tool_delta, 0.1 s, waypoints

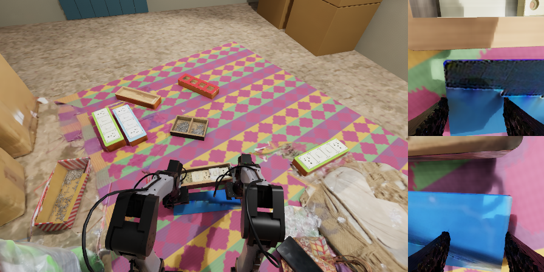R 138 863 377, -13 99 5, 99 13 10, 58. L -106 864 350, 11 99 7, 99 -12 12, 58. Camera 881, 0 76 65, 100 0 0

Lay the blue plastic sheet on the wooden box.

R495493505505497500494 L498510505495500500494
